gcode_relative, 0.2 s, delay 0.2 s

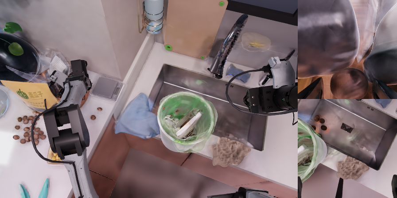R 283 -295 315, 45 -1 -89, 2 -100 2, 98. L 539 425 42, 24 75 -62, 92 -37 -9, 53. Camera 54 56 842, 45 -3 -89, -10 -99 -2

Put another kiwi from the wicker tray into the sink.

T1 G91 G1 X0.0 Y0.0 Z0.0 A0.0 B0.0 C0.0 S98.2
T2 G91 G1 X1.5 Y-0.1 Z-5.8 A0.2 B0.4 C0.0 S53.5
